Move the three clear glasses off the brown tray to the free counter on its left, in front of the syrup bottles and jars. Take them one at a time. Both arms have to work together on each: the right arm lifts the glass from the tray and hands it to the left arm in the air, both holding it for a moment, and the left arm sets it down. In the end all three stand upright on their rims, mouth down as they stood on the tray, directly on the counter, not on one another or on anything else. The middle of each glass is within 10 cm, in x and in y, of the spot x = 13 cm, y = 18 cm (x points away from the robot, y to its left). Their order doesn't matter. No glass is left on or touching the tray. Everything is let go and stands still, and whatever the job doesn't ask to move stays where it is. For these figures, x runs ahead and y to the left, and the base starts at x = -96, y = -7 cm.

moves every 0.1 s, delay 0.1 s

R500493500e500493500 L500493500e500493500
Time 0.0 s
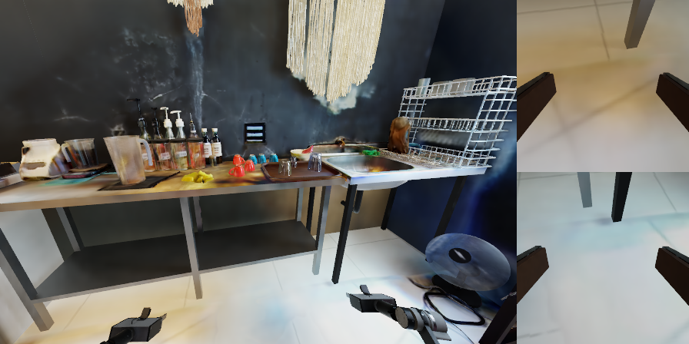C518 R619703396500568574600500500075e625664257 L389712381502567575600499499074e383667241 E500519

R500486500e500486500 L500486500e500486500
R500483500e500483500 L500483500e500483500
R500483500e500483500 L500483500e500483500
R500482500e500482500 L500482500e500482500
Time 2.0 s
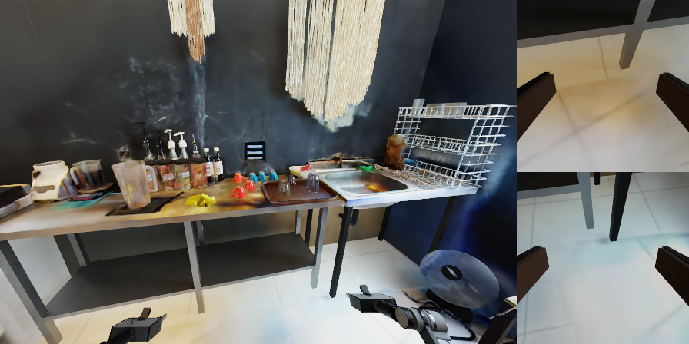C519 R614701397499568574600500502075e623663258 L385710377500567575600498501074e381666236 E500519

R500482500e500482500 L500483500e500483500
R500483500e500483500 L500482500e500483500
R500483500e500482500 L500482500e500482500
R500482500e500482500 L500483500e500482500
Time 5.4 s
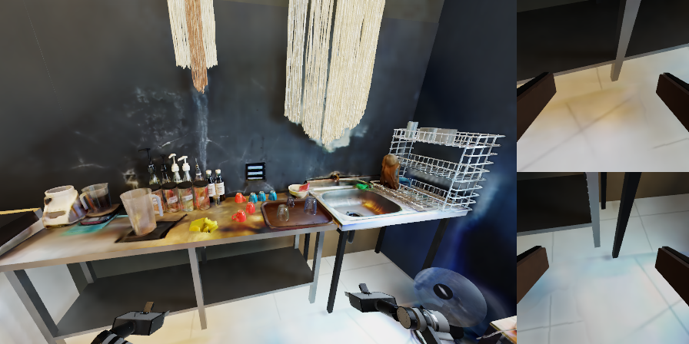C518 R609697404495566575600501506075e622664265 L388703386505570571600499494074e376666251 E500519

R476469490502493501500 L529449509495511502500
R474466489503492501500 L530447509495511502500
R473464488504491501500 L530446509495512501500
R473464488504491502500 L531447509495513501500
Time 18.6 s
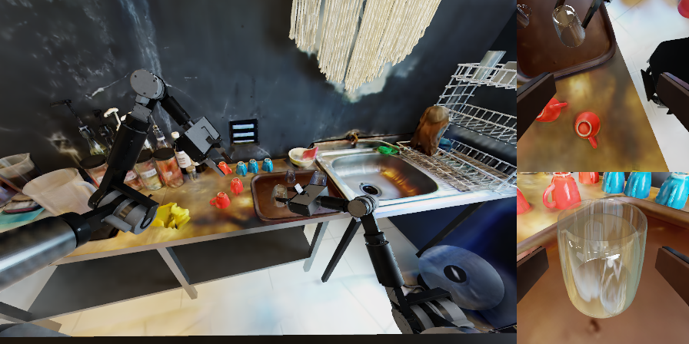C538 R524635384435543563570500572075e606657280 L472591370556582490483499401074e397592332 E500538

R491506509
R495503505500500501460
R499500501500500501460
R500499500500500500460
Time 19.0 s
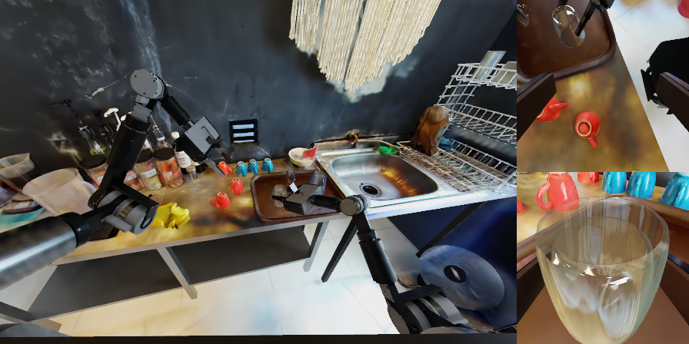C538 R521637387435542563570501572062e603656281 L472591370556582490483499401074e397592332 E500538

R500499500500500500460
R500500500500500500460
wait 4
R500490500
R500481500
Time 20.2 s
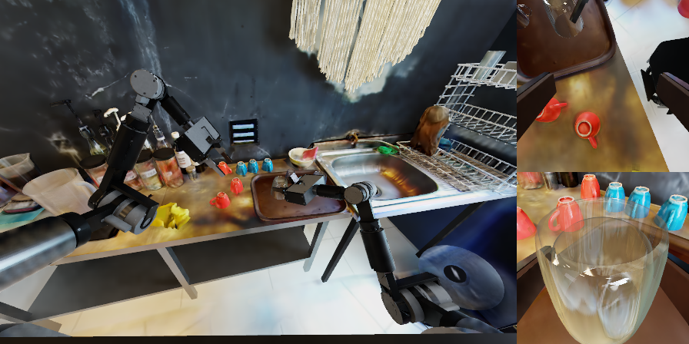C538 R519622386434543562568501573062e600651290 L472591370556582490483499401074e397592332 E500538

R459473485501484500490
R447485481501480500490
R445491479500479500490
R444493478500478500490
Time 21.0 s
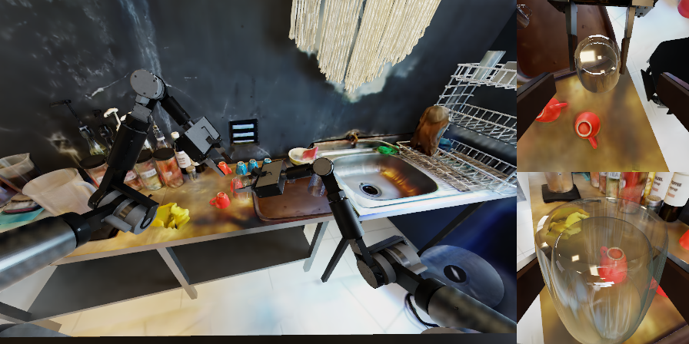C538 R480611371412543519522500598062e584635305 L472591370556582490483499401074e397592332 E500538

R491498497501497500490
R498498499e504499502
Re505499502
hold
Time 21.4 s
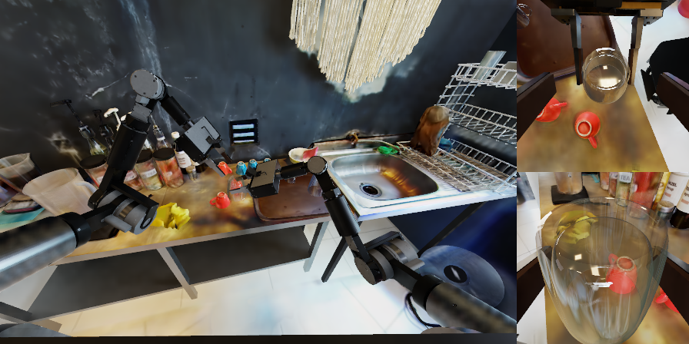C538 R477610369411543516517500598062e583633307 L472591370556582490483499401074e397592332 E500538

hold
hold
L503505499
L506511499
L509517498501501500500
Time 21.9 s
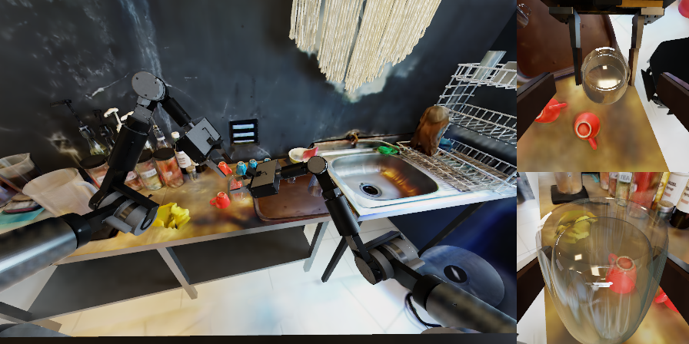C538 R477610369411543516517500598062e583633307 L473593370556582490483499401074e397593332 E500538

L512521497
L511518498
L510515498
L508512498e496505499
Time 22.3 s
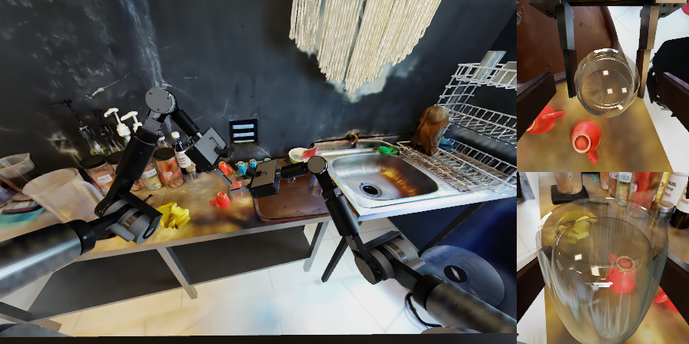C538 R477610369411543516517500598062e583633307 L478601369556582490483500402074e398598330 E500538

L506509498e494503500
L502505500500500500460
L501501500500500500460
L500499500500500500460
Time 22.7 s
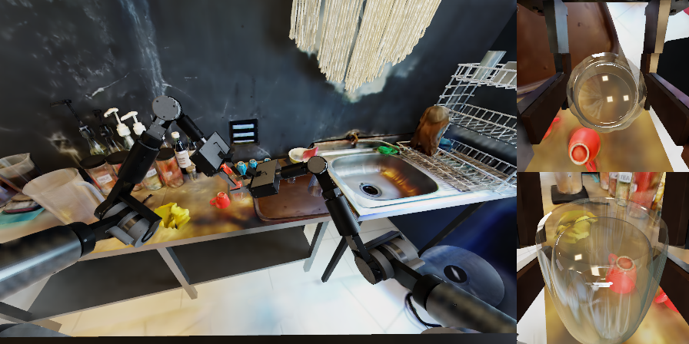C538 R477610369411543516517500598062e583633307 L480604369557582490482500402055e398600330 E500538

L500499500500500500460
L500500500500500500460
hold
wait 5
R500500500500500500514
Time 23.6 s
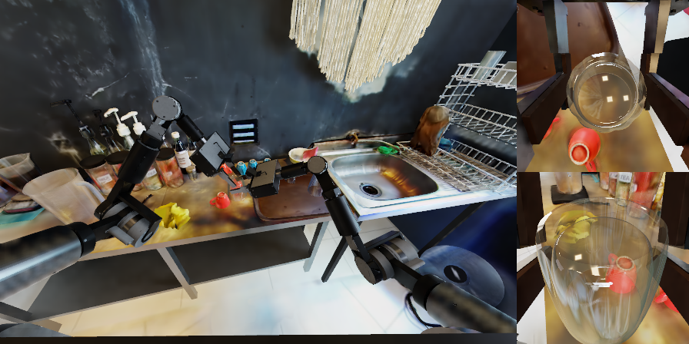C538 R477610369411543516517500598062e583633307 L480604369557582490482500402055e398600330 E500538

R500500500500500500512
R500500500500500500507
hold
hold
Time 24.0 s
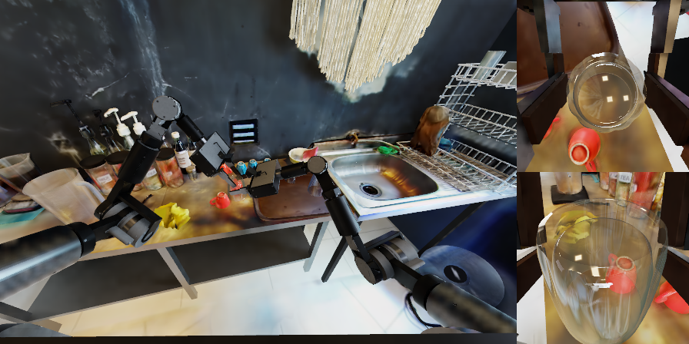C538 R477610369411543516517500598075e583633307 L480604369557582490482500402055e397600330 E500538

hold
R507496499 L492499502
R515492497 L483499503500499500490
R528489497 L471500507500494500490
R537488497500502500500 L461500511500489500490
R547494502500507500500 L461500514500483500490
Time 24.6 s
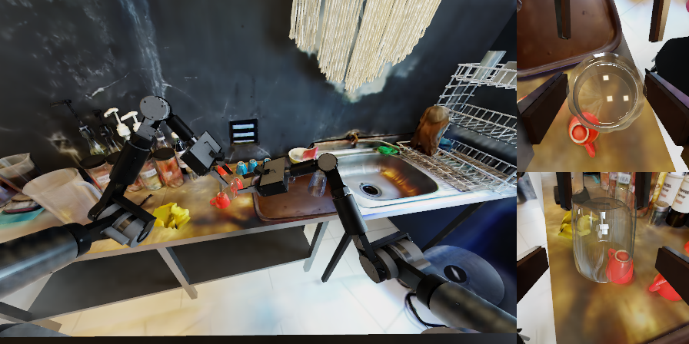C538 R486607368411543516518500598075e588634307 L470604371557582494489500401055e391602329 E500538

R554501506500510500500 L463500515500479500490
R556506508500511500500 L466500514500478500490
R556508508499511500500 L469501514500478499490
R557509508499512500500 L469501514500478499490
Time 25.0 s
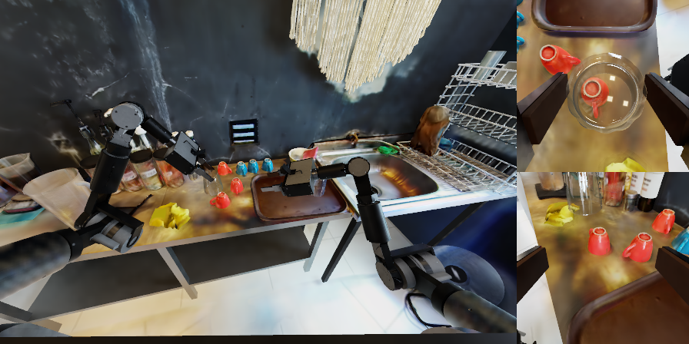C538 R509607370414543529532500595075e602640304 L454604378556582512521500402055e381608327 E500538

R557509509500512500500 L469500514499478500490
R556509509500512500500 L469502514499478500490
R556509509500512500500 L470503514500478500490
R557509508500512500500 L473509512500479500490
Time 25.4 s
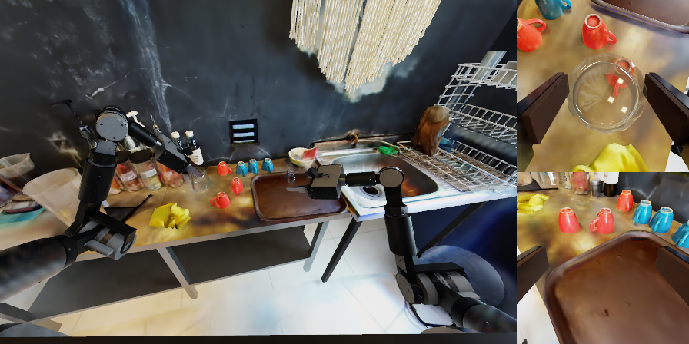C538 R534611374421542544549500587075e616646296 L440605384549582531554499416055e376613323 E500538

R557509508500513500500 L475515511500481500490
R557509508500512500500 L483530507500486500490
R557509508499512500500 L491542503500490500490
R554509509499512500500 L496540500499494500490
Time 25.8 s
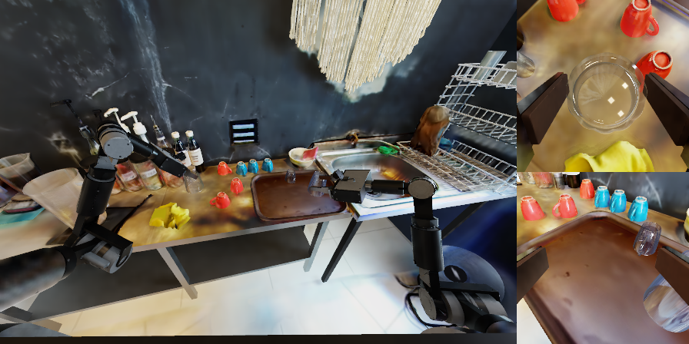C538 R559614378431542558564500577075e628651287 L431615388539581543574500433055e373621318 E500538

R550509510500512500500 L499534499499497500490
R538513516500512500500 L500525499
R526517521500512500500 L500518499
R510514517499508500500 L500509500
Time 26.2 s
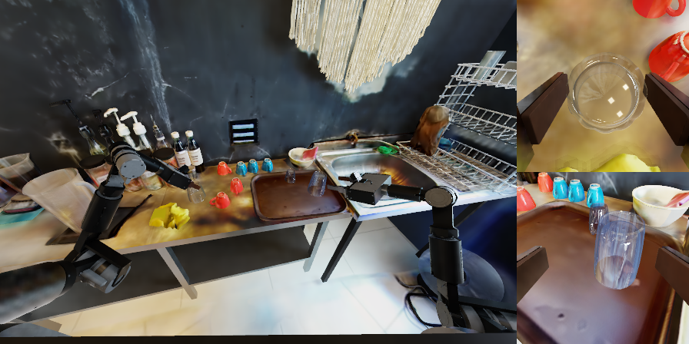C538 R578619385443542570578500563075e635653280 L431628388538582544577499436055e372630311 E500538

R496511513499504500500 L500502499
R496505507
Le505501500
Le505501500
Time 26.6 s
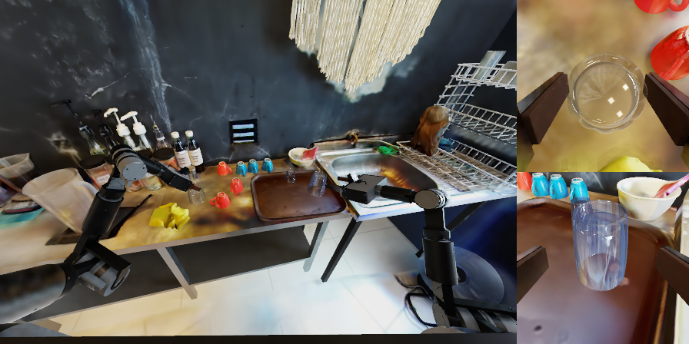C538 R578623389447543573581501558075e632654279 L431629388537582544577499436055e372632310 E500538

hold
L500501500
L500502500
L500502500
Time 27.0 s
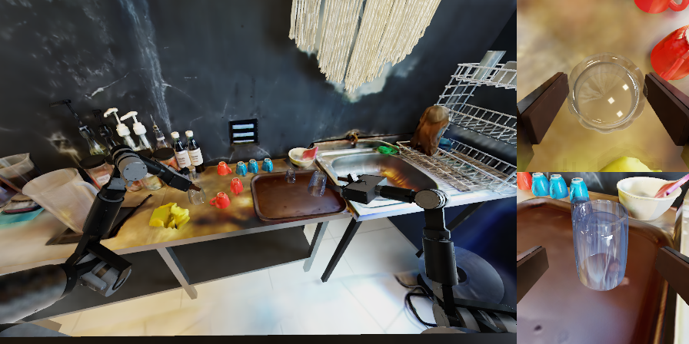C538 R578623389447543573581501558075e632654279 L431630388538582544577499436055e373632310 E500538

L500502500
L500502500
L500502500
hold
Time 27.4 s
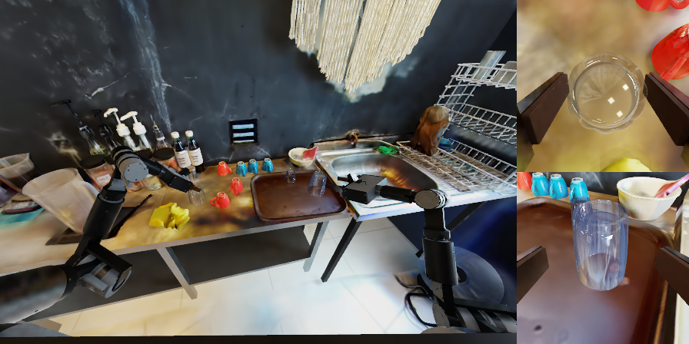C538 R578623389447543573581501558075e632654279 L431630388538582544577499436055e373633309 E500538

L500501500
L500502500
L499502500
L499502500
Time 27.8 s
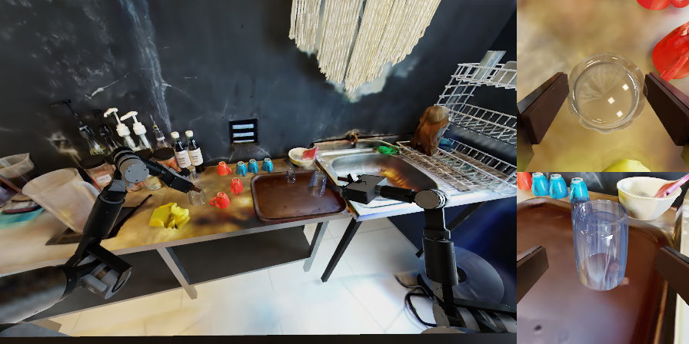C538 R578623389447543573581501558075e632654279 L431631388538582544577499436055e373633309 E500538

L500502500
L500503500
Le506502499
L500500500
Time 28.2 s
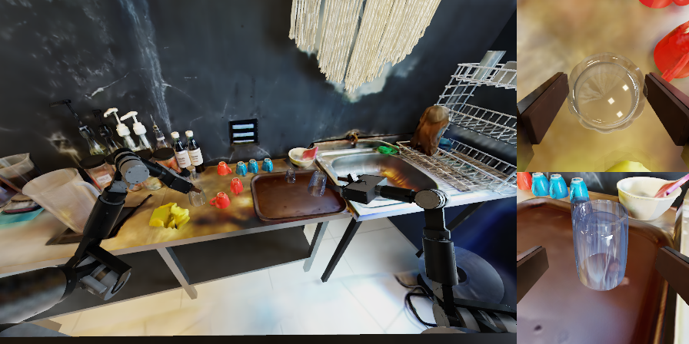C538 R578623389447543573581501558075e632654279 L431632388538582544577499436055e373634308 E500538

hold
L499499500
L499498500
hold
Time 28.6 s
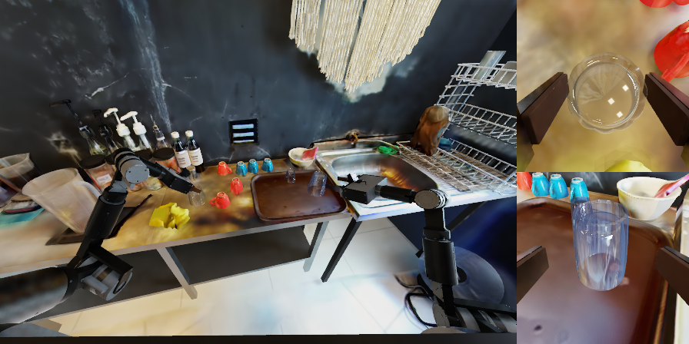C538 R578623389447543573581501558075e632654279 L431632388538582544577499436055e374634308 E500538

hold
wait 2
R494502507 L500500500500500500520
R489505513 L500500500500500500520
R485509519501500499500 L500500500500500500511
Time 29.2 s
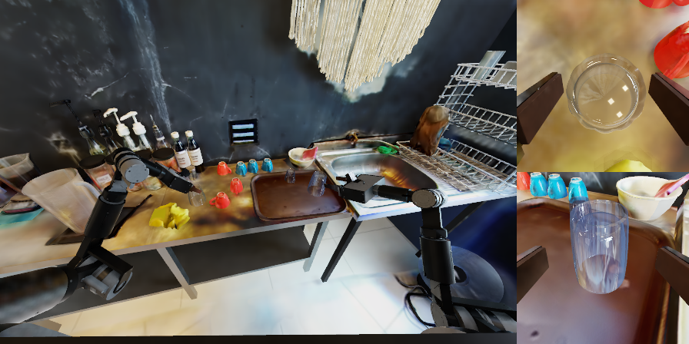C538 R577624391447543573582501558075e631654280 L431632388538582544577499436069e374634308 E500538

R482511523
R483511520 L498493498
R486510518 L496486495
R490507514 L494477493
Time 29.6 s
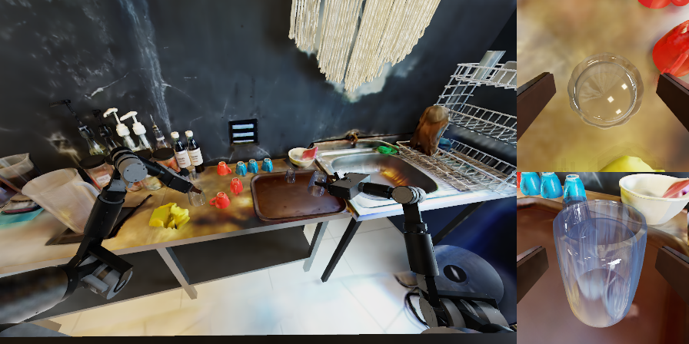C538 R570629400448542574582500558075e625654283 L430630387537582544577499436075e374633309 E500538

R492505510 L492471492
R495502505 L493468493
L494467494
L496474496
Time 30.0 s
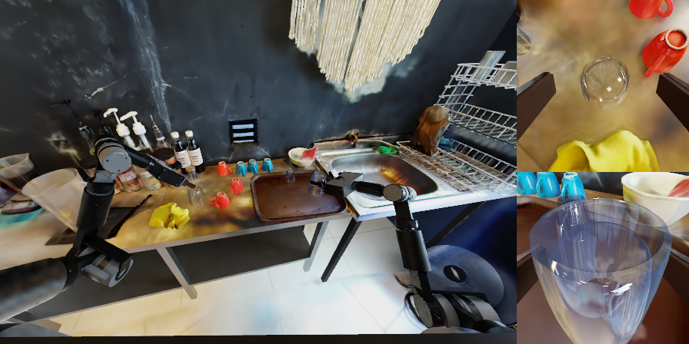C538 R568631404448542574582500558075e623653285 L427618384537582543577499436075e373627314 E500538

L498482498e507491507
R500500500500500500460 L499491499e507497503
R500500500500500500460 L501497500
R500500500500500500460
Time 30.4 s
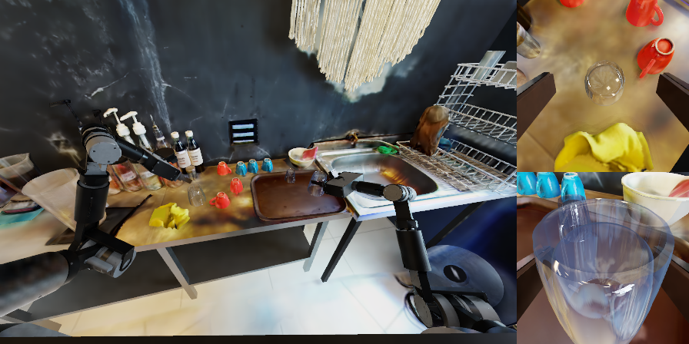C538 R568631404448542574582500558064e623653285 L426612383537582544577499436075e375624317 E500538

R500500500500500500460
R500500500500500500460
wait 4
R500491500 L505494498500503500500
R500483500 L510489497500506500500
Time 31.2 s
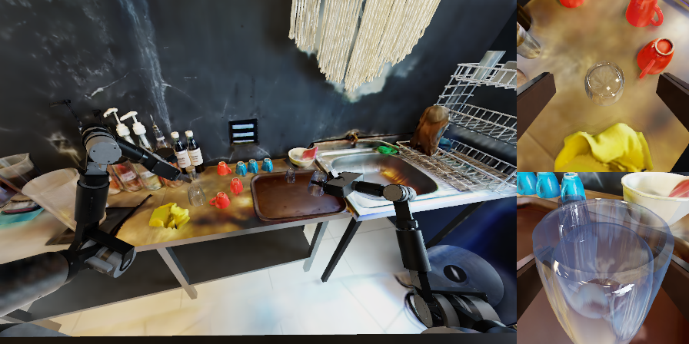C538 R567631404448543574582500558064e623653286 L426611382538582543576499435075e376623317 E500538

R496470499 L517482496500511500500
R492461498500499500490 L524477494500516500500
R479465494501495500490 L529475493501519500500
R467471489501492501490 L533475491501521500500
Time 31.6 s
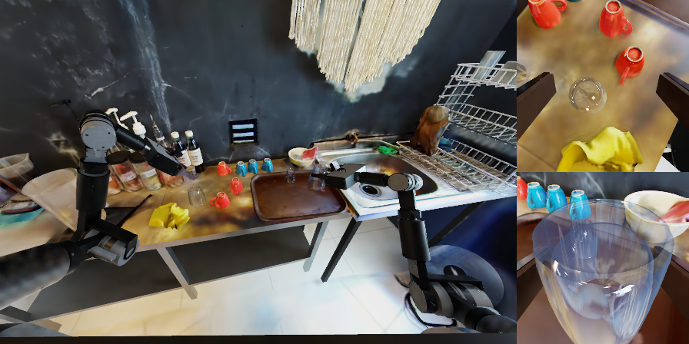C538 R564618402446543572580500560053e621648293 L435603380546582535561499421075e379616322 E500538

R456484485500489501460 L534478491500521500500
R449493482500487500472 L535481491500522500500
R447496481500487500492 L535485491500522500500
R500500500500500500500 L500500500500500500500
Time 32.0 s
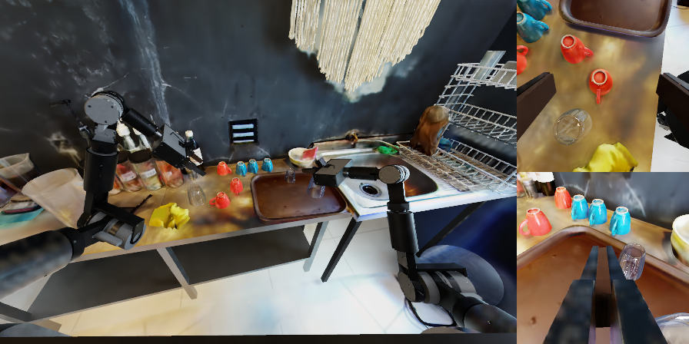C538 R544613395434543562569500573000e615645298 L451595376555582518531500405075e384606327 E500538

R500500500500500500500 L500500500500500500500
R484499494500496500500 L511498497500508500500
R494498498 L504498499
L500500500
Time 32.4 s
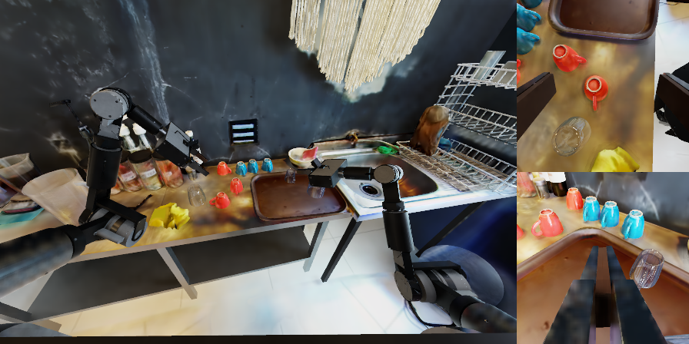C538 R541613394432543560567500575000e613645298 L453594376556582515527500404075e386604328 E500538

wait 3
R508500496500502500540 L504499498500503500500
R516500492500504500540 L509498497500505500500
R528500485500508500540 L515497496500509500500
R538500480500510500534 L520496495500513500500
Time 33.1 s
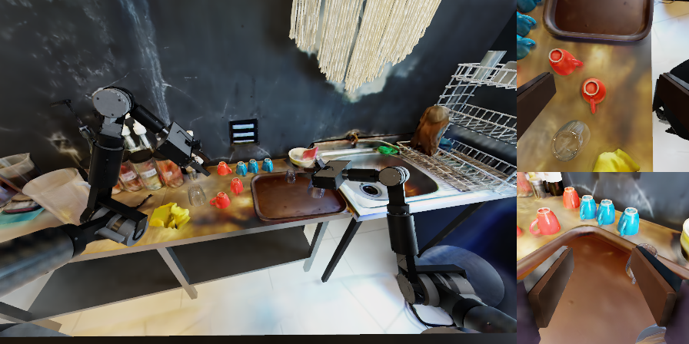C538 R546612391436543564570500571046e616647296 L456594375556582512521500402074e388603329 E500538

R545506482500510500520 L524495494500516500500
R549511486500510500505 L528495492500518500500
R543517495500507500500 L525495493500515500500
R538522503500505500500 L521496494500513500500
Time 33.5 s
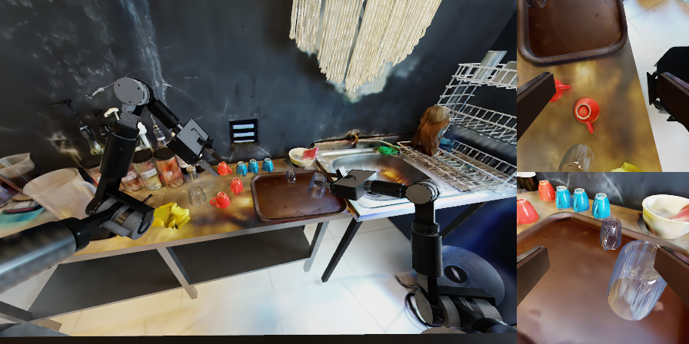C538 R566616385445542572580500560073e625652285 L467592372558582497496500400074e393597331 E500538

R526519505 L514497496500509500500
R515515505 L509497498500505500500
R507507503 L505498499
R502501500
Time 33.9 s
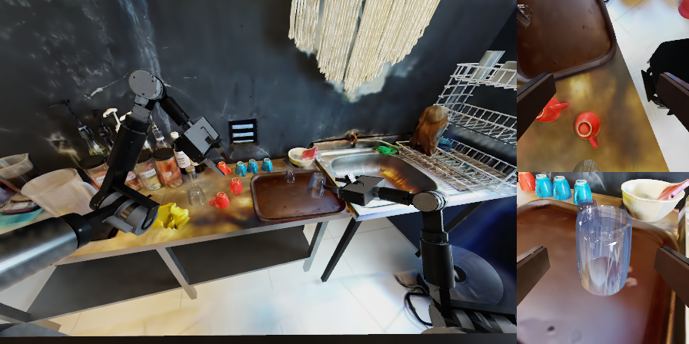C538 R575623387448542574582500557073e630655279 L472591370557582490484500401074e397593332 E500538

hold
hold
R496504507
R492508513
R487511518
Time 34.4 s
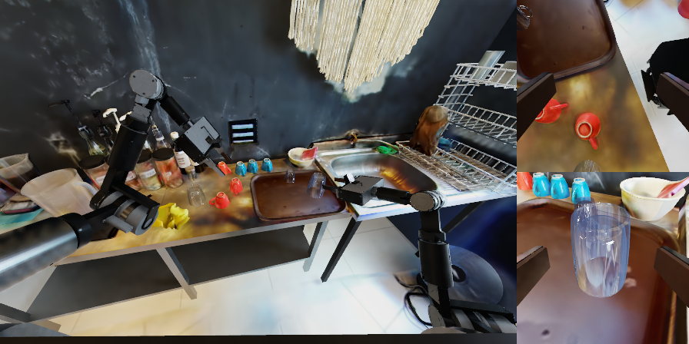C538 R575624389448542574582500557073e629655279 L472591370557582490484500401074e397592332 E500538

R484513522
R485511519
R487509516
R490507513
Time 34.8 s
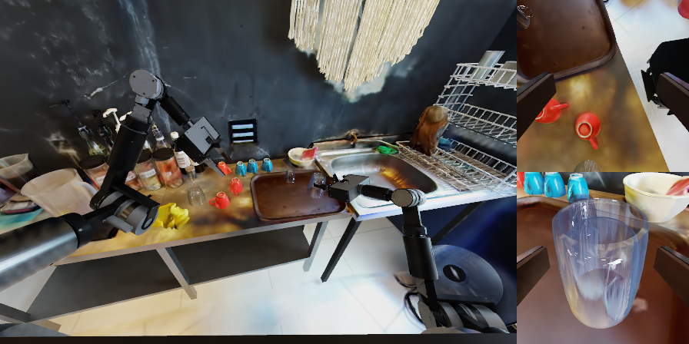C538 R568629398448542574582500557073e624655282 L472591370557582490484500401074e397592332 E500538

R492505510
R496502505500499500460
R499500501500499500460
R500500501500500500460
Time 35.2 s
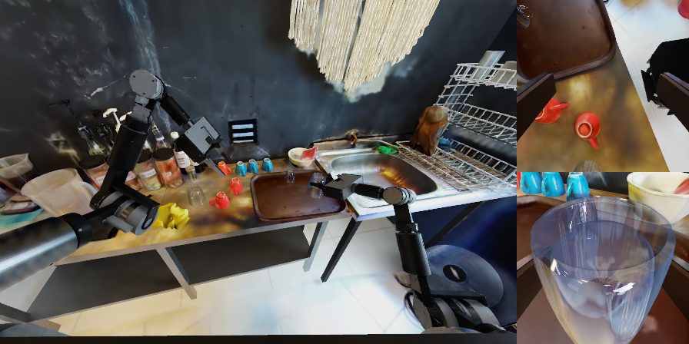C538 R566631401447542574582500558064e622654283 L472591370557582490484500401074e397592332 E500538

R500499500500500500460
R500499500500500500460
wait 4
R500490500
R500481500
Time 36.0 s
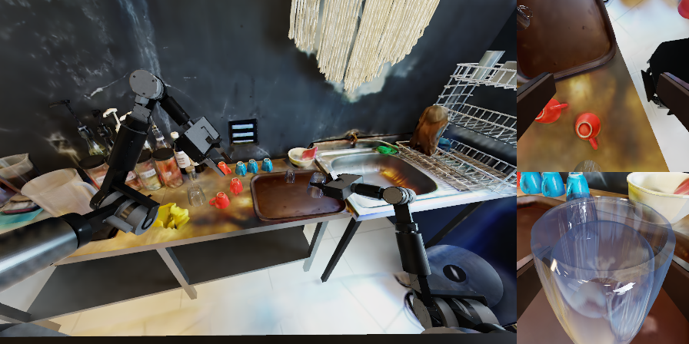C538 R566631401447543574581500558064e621654284 L472591370557582490484500401074e397592332 E500538

R495468498501499500490
R489458496501497500490
R473466492500493500490
R459476487500490500490
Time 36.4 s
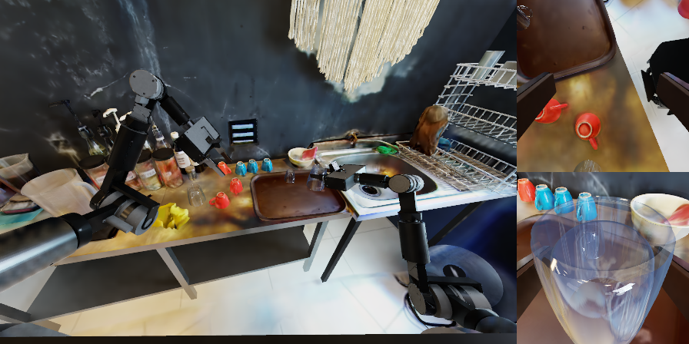C538 R561617399445543571579500561064e620649292 L472591370557582490484500401074e397592332 E500538

R449486483501488500490
R443494481501486500490
R441498480500485500490
R441497480500485500490
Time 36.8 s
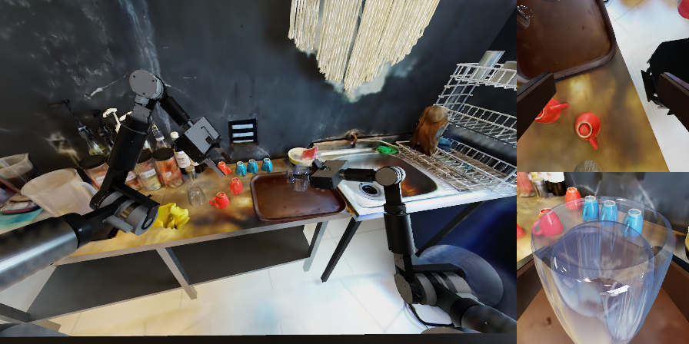C538 R539613391432542559565500576064e611646298 L472591370557582490484500401074e397592332 E500538

R442497479500486500490
R442497479500486500490
R441497479500485500490
R442497480500485500490
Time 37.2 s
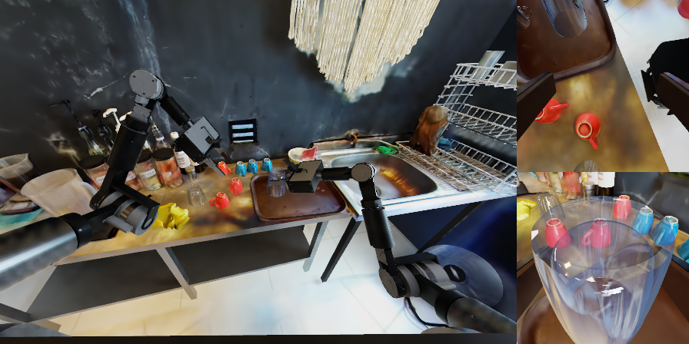C538 R513612382420543542547500588064e600642301 L472591370557582490484500401074e397592332 E500538

R442497480500486500490
R442496479500486500490
R451497482500487500490
R458498485500490500490
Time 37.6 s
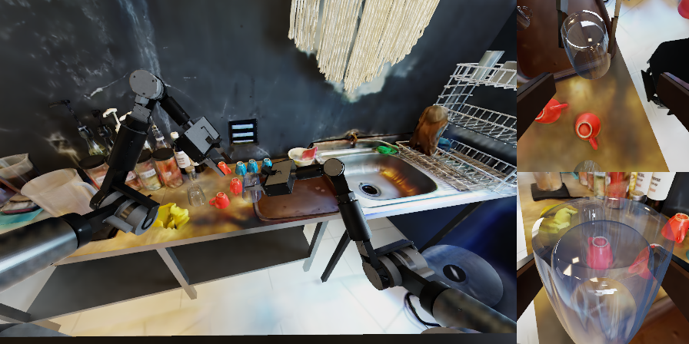C538 R488611373413543524526500596064e588637305 L472591370557582490484500401074e397592332 E500538

R471498489500493500490
R483498493500495500490
R492499497
R498499499
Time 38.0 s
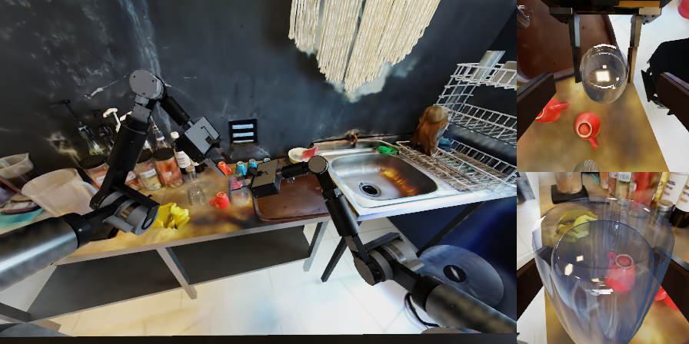C538 R477610369411543515517500599064e582633306 L472591370557582490484500401074e397592332 E500538

hold
hold
L503506499
L507512499
L510517498500501500500
